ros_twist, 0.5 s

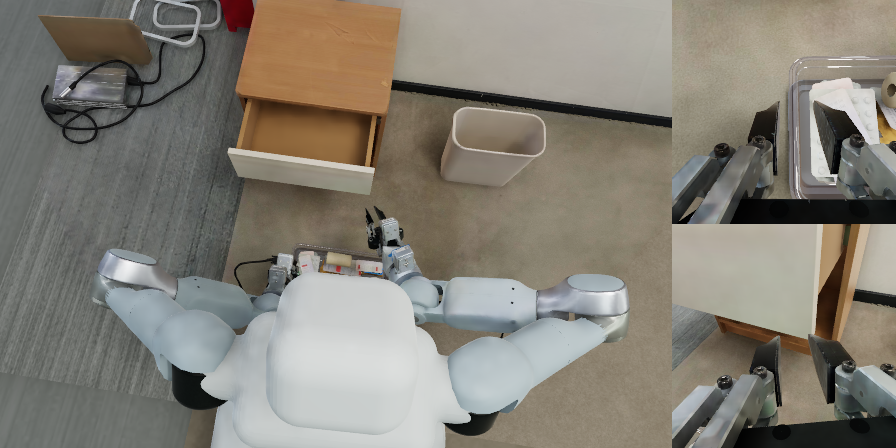R 426 -53 345, 83 37 -42, 41 -91 -1, 22. L 326 166 113, 64 -2 -77, -4 -100 0, 25. Camera -5 9 1549, 30 2 -95, 10 -100 1

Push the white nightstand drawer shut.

right_twist: {linear: {x: 0.050, y: 0.096, z: 0.031}, angular: {x: 0.00, y: 0.00, z: 0.00}}
right_gripper: {position: 0.022}
left_twist: {linear: {x: 0.000, y: -0.003, z: 0.000}, angular: {x: 0.00, y: 0.00, z: 0.00}}
left_gripper: {position: 0.024}
